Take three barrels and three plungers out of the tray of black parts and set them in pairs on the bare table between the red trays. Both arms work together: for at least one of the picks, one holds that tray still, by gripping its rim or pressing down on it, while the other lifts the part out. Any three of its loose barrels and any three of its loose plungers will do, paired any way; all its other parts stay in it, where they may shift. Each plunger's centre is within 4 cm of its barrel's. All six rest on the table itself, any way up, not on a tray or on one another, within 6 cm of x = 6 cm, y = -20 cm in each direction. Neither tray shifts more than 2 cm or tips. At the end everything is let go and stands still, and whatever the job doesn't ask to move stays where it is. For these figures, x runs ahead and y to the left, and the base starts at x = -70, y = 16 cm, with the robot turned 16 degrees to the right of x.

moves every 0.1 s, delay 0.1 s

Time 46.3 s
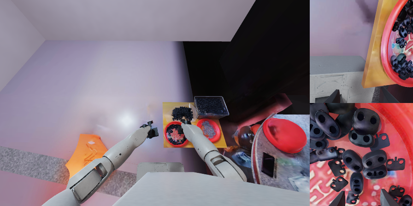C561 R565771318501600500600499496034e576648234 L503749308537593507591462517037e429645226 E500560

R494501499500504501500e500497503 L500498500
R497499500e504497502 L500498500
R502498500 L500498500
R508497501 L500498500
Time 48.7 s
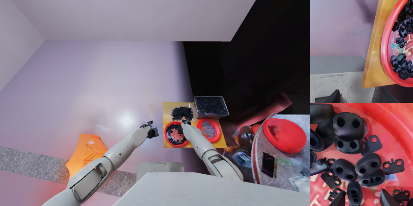C561 R565774318501600502598500479034e573648236 L503749308537593507591462517037e429645226 E500560

R495501499500507500500e497497503 L500498500
R494499501500504500475e501498502 L500498500
R497498501500501500475 L500498500
R501497501500500500486 L500498500
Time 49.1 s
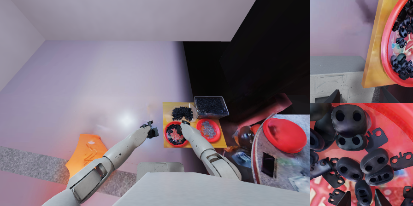C561 R563775317500600501596500471018e572648237 L503749308537593507591462517037e429645226 E500560

R501498500 L500498500
R501494499 L500498500
R500489499 L500498500
R500482500501500500505 L500498500
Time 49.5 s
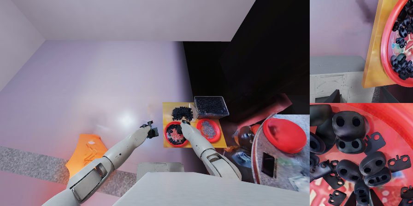C561 R563773319501600501596500471013e572648236 L503749308537593507591462517037e429645226 E500560

R500480497 L500498500
R500482495 L500498500
R500485495e513500488 L500498500
R499491497e512498494 L500498500
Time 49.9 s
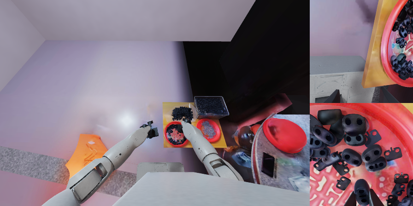C561 R563766319501600502596500471013e574649231 L503749308537593507591462517037e429645226 E500560

R504495500 L499498500
R505498499 L500498500
R501498499 L500498500
L500498500
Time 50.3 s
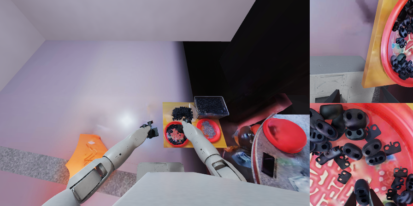C561 R563765318500600502596500471013e577649229 L503749308537593507591462517037e429645226 E500560

L500498500
L500498500
L500498500
L500498500
L500498500
L500498500
L500498500
L500498500
R507498493499491500500 L500498500
R514497487499482500500 L500498500
R526496481499475500500 L500498500
R537497477500472499500 L500498500
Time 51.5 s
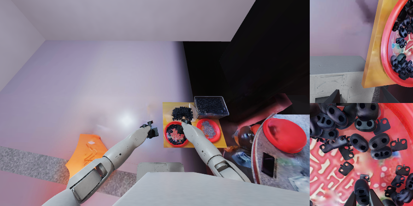C561 R563764316498600502599502489013e583649228 L503749308537593507591462517037e429645226 E500560

R541496477500471498500e571480499 L500498500
R540495476499469498500e572475505 L500498500
R538494476499466499500e570470510 L500498500
R541492480500463499500e568466514 L500498500
